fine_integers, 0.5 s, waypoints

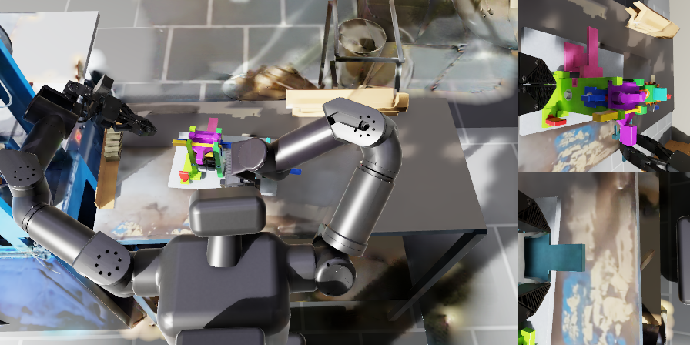R 322 -27 107, 28 0 -96, 2 100 1, 58. L 510 247 169, -10 -81 -57, -99 12 0, 0. Camera -323 -65 1276, 52 -1 -85, -2 -100 0
32219,-2682,10697,305,28544,66,5785,51014,24724,16883,15305,-17192,7960,0

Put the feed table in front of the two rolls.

33358,3119,10618,336,28547,67,4412,50997,24804,16849,15315,-17159,7922,0
